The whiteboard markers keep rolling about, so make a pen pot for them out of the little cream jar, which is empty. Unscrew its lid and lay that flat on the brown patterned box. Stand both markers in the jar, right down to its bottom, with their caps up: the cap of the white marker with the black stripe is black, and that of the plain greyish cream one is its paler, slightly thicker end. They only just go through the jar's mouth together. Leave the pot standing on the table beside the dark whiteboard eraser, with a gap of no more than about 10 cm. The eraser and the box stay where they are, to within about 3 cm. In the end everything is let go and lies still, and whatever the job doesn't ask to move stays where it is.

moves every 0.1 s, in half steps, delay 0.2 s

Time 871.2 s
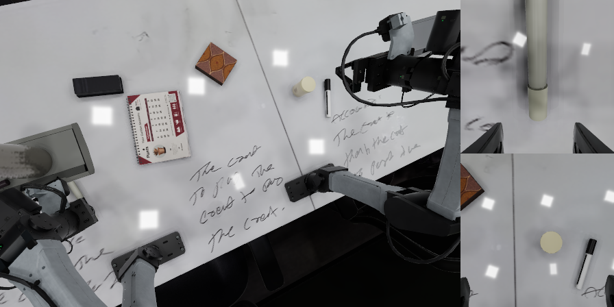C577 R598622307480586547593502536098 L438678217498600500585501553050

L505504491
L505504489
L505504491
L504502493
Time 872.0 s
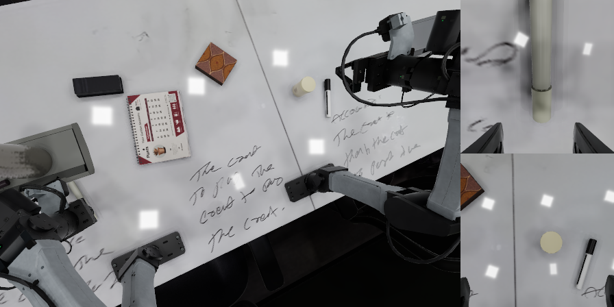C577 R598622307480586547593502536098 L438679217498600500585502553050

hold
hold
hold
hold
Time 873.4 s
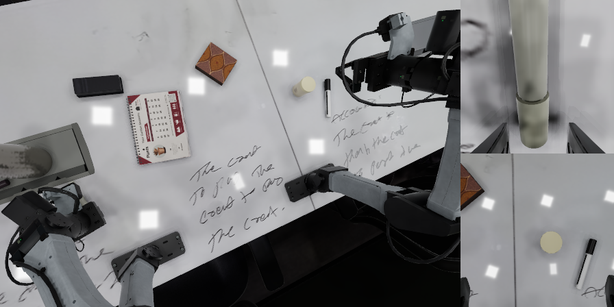C577 R598622307480586547593502536098 L442690213502600496585500553042

L486502513505500505500
L491500510
L493500509
L493500509
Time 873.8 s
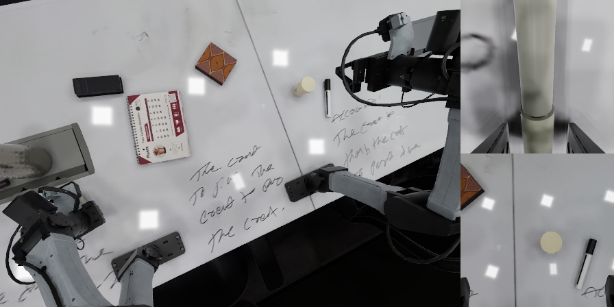C577 R598622307480586547593502536098 L441692214500600498585501553042

L494500507
L496500505
hold
hold
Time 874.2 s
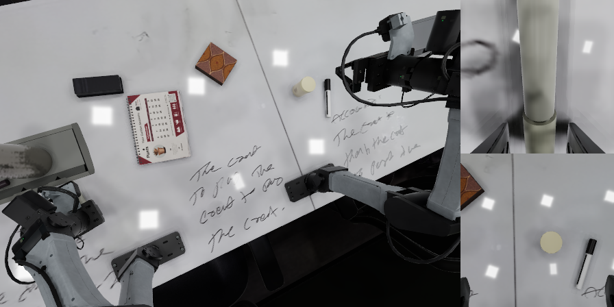C577 R598622307480586547593502536098 L440692215499600499585501553042

hold
hold
L500500500500500500460
L500500500500500500460
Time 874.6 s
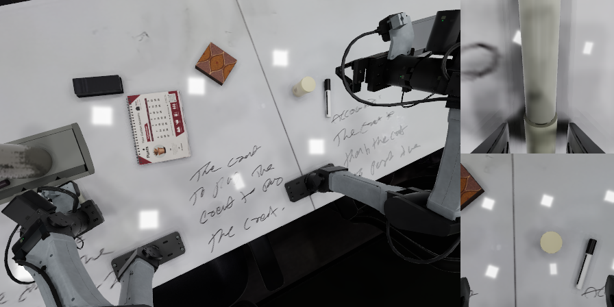C577 R598622307480586547593502536098 L440692215499600499585501553042

L500500500500500500481
L500500500500500500481
L500500500500500500481
L500490500
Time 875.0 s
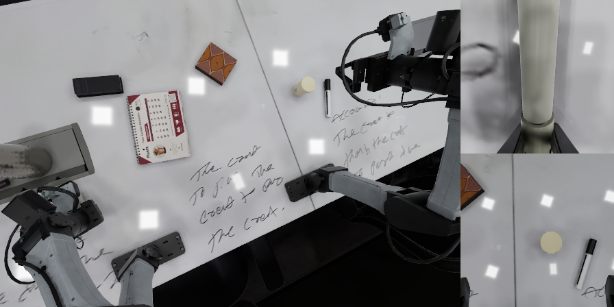C577 R598622307480586547593502536098 L440692215499600499585502553019

L500478500
L509456505500508500490
L520434512500514500490
R501508502497506503479 L543422531501538502490
R501514502492514506480 L570424540501556502490
R502532507484532512489 L604442550500580500490
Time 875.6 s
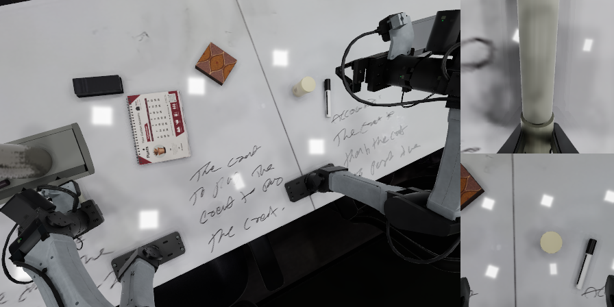C577 R598622307480586547593502536093 L441687216499600499587501549019

R503546511477546516500 L622454553497594497490
R506568516469566522500 L630462561498602499490
R507578521464582525500 L629462567500604500490
R508584523462594525500 L631462572500602500490
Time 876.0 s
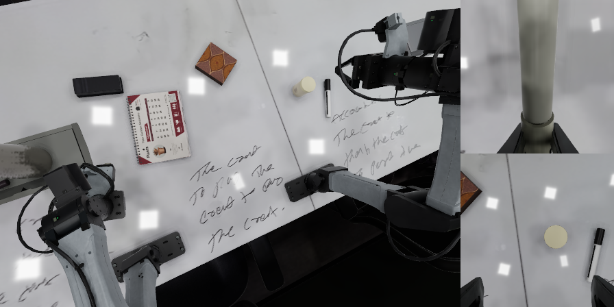C577 R599629308482589541598512518078 L461679227498600499600502498019

R508584525464602525500 L632464576500600500490
R508584525465606521500 L638472580500594500490
R508584523466608518500 L639478580500588500490
R510584524467610514500 L641490583500580500490
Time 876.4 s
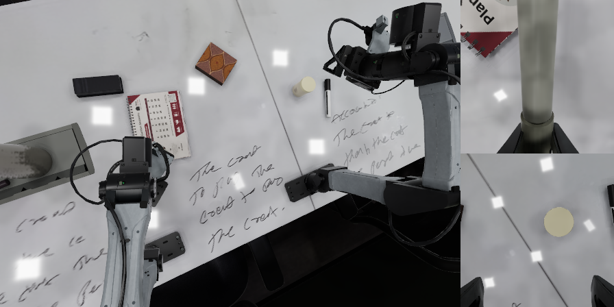C577 R600643311488595528593521469078 L485675240498600500582501443019

R509586521466610509500 L640500585502574499490
R509586519467610505500 L640510585502568499490
R510586517468612502500 L644516586502564499490
R511578513472602496500 L647518591505558497490
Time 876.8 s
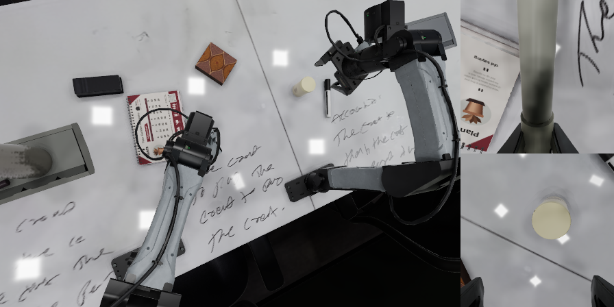C577 R600655315493598517568517429078 L506676252498600499555500417019

R512570510474592495500 L648518589505556497490
R512550503481572493500 L637520582502550499490
R508534500486554492500 L629520573500546500490
R509516496491534493500 L599528553498536501490
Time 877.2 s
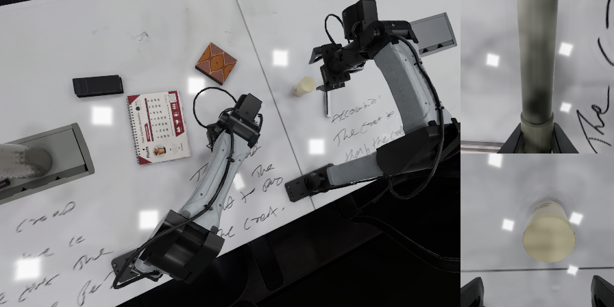C577 R601669319498600504523505403078 L534682269500600502524502403019

R508508494493520494500 L572536533495528503490
R507504491495510495500 L533538509493518504490
R507504490493506494500 L514536502495512503490
R507504490493504494500 L503526497497506503490
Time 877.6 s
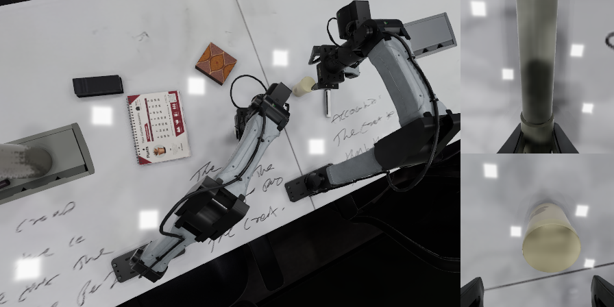C577 R601671320499600503510503401078 L550689278501600502508502400019

R508504488493502494500 L503520497
R505504489493500496500 L503518497
R503502488493500496500 L502516494
R503502490 L503512497
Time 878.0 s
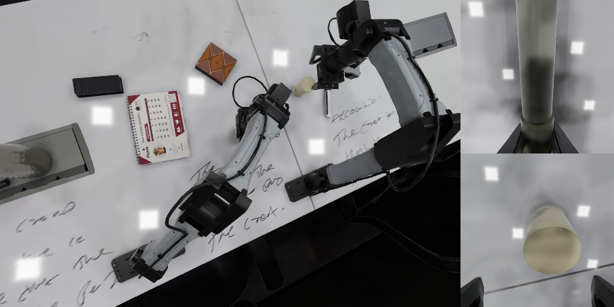C577 R602671319500600503508503400078 L549691278500600502507502400019

R502498494 L503510497
R500496500 L504510495
R499496502 L504510495
R499496504 L501508496
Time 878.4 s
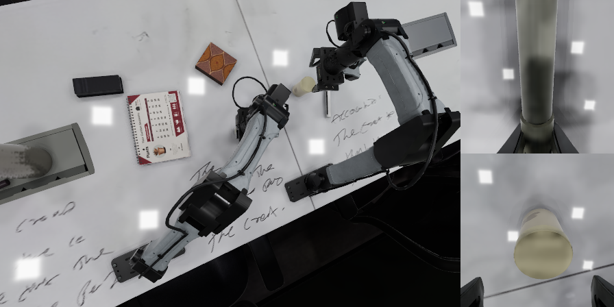C577 R602672318502600499508499400078 L550691278500600502507502400019

R499496504 L501506498
R499496504 L501504498
L501504498
L501504498
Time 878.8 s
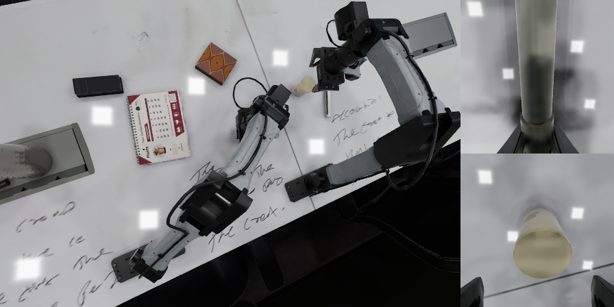C577 R602671318502600500508500400078 L550692277499600502506502400019

L501504498
L501504498
L501504498
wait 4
L501504498498500499526
L501502498498500499526
L501502498498500499522
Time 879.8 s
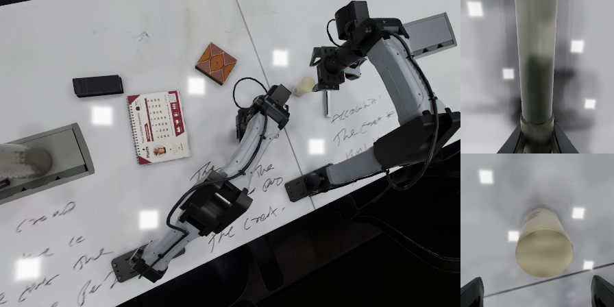C577 R602671318502600500508500400078 L550692277499600501506502400020

L499498504
L501498504
L500498506
L500498506
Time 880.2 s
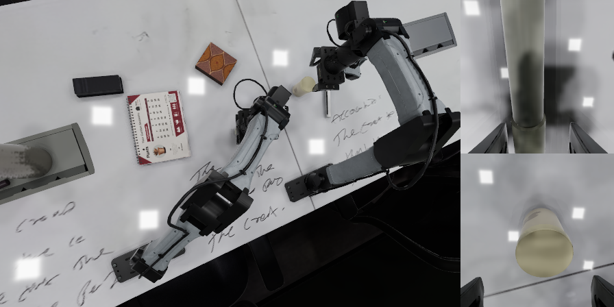C577 R602671318502600500508500400078 L550693276498600500505500400044

L500490506
L500480506
L500458508508496494500
L500436508513494491500
L498412514529484479500
L497388518547474467500
L498370531568460448500
L510360555589450434500
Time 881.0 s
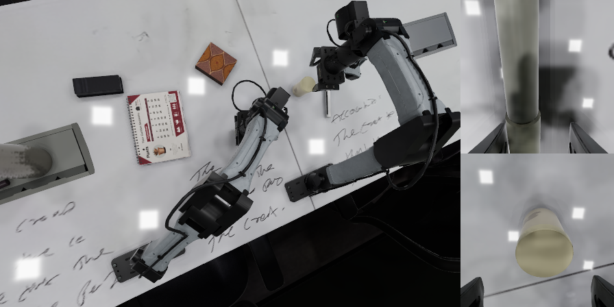C577 R602671318502600500508500400078 L547691273500600502509502400044

L510376575599442422500
L513390593601438412500
R501510498 L507404608599438405540
R501520496 L503402615601438399540
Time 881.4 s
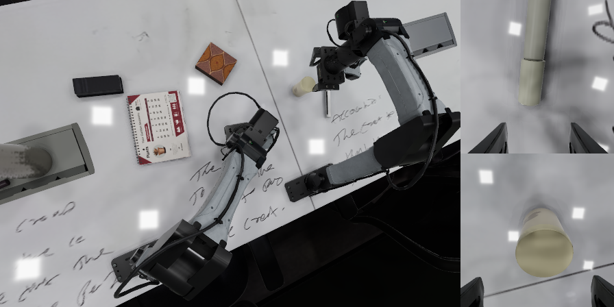C577 R602671318502600500508500400078 L543684270520591537534529410044

R504540493 L495390623601440391521
R505556491 L488374623605440384500
R506552493504502501500 L481374613603446385500
R504540501506502502500 L474384601598450386500
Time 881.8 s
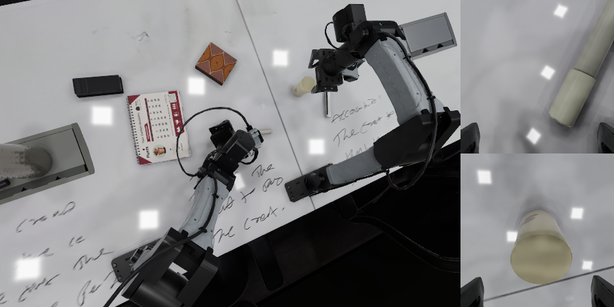C577 R602676316502600498508498400078 L541687278534564569565537433084

R504522507508502502500 L471386583586458399500
R503508511508502502500 L470376569579466410500
R502502507506502502500 L474374549565474431500
L477384531546482453500
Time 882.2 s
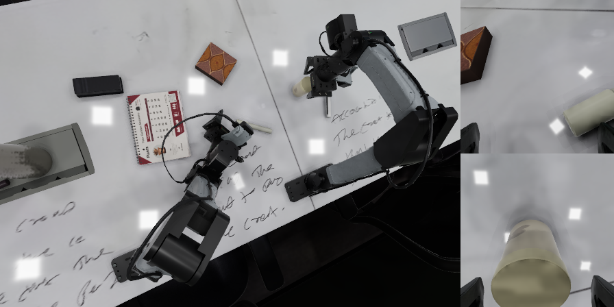C577 R602680316502600499508499400078 L539688287536531588586526456084

L481394522534488468500
L484408518527490476500
L483424516522492481500
L484430514519492485500
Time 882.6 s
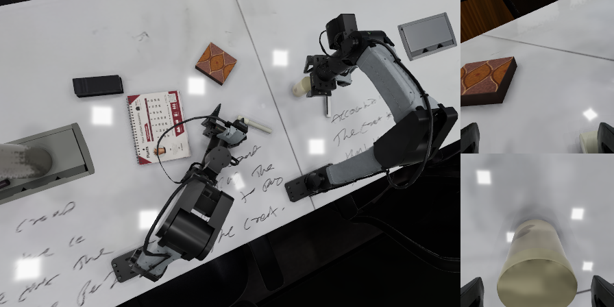C577 R602681316502600499508499400078 L538683289536515592591519462084

L486438513518492486500
R499496502 L492448508513496489500
L497462503510498493500
L499480502
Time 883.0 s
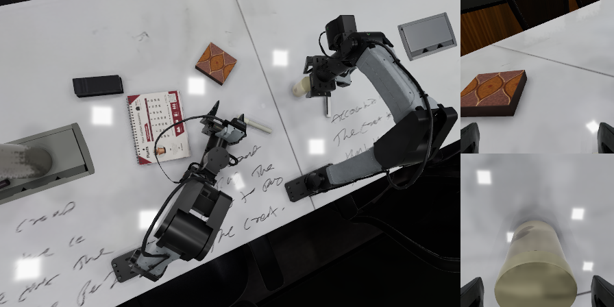C577 R602681316502600500508500400078 L537677291533507594593516466084

hold
L502506501
L502508501
L502508501
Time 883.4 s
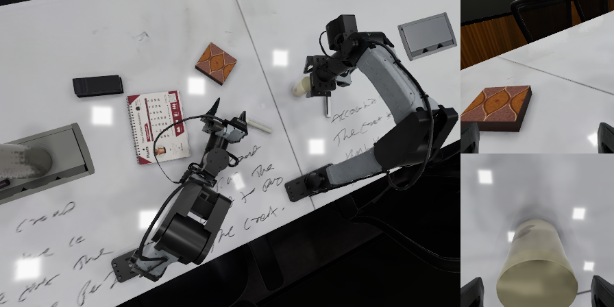C577 R602681316502600500508500400078 L536674291532504595593515467084

L502508501
L502506501
L502506501
L502506501
L502506501
L502506501
L500506500
L502504501
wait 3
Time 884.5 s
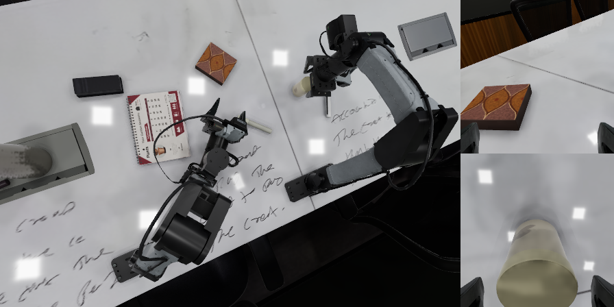C577 R602681316502600500508500400078 L536674291532504594593515467084

hold
R500500500500500500460
R500500500500500500460
R500500500500500500460
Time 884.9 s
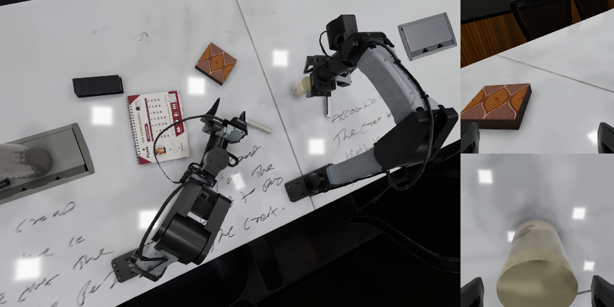C577 R602681316502600500508500400068 L536674291532505594593515467084

R500500500500500500460
R500500500500500500460
R500500500500500500460
R500490500
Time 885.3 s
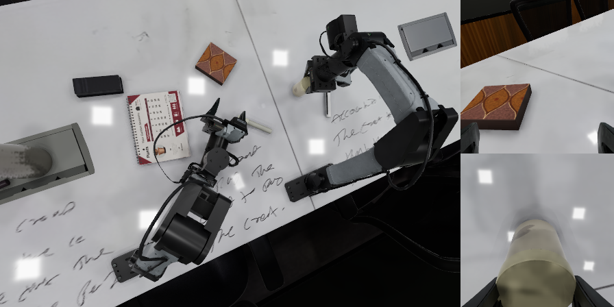C577 R602681316502600500508500400051 L536674291532505594593515467084

R500478500501500502490
R496450499501500504490
R494424500502502509490
R473406501505496512490
R457404492503492513490
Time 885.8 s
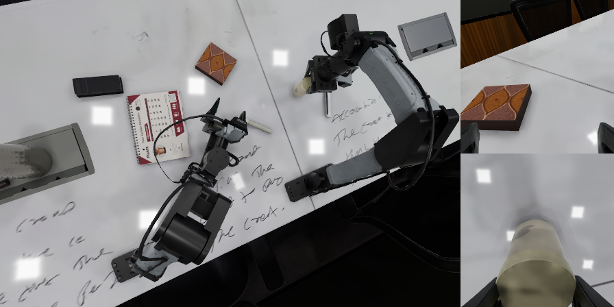C577 R602677317500600500507500400051 L536674291532504594593515467084

R419432479498478514490
R385458474496468513490
R351490469494456515490
R334506470494452515490
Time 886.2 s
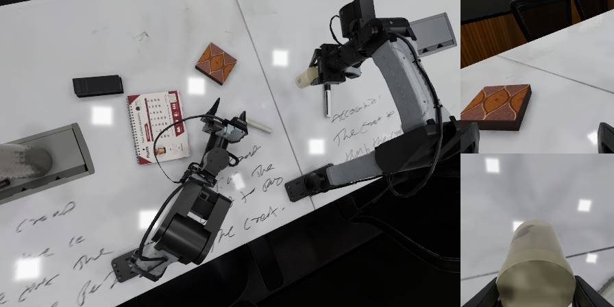C577 R596666318495600504513505401051 L536674291532504594593515467084

R327518479494452515490
R324528484494454515490
R339526490496462513490
R354520495498466514490
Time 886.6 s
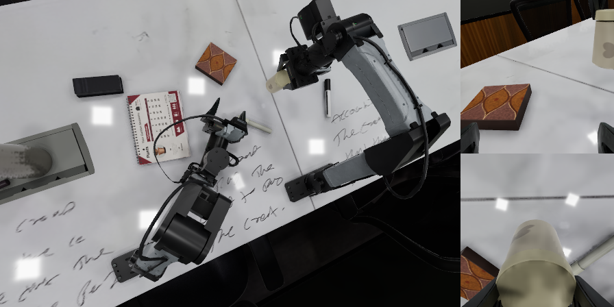C577 R566666311487599498542504409051 L536674291532505594593515467084

R390514498499476512490
R419512500497484510490
R454510502498492506490
R472508503
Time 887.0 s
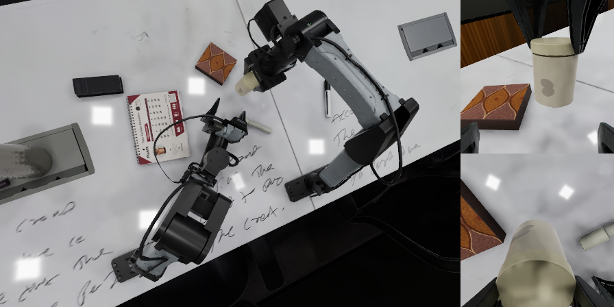C577 R547668310482598495555506417051 L536674291532505594593515467084

R483508501
R483508501
R483508501
R483508501
R485506502
R489504503
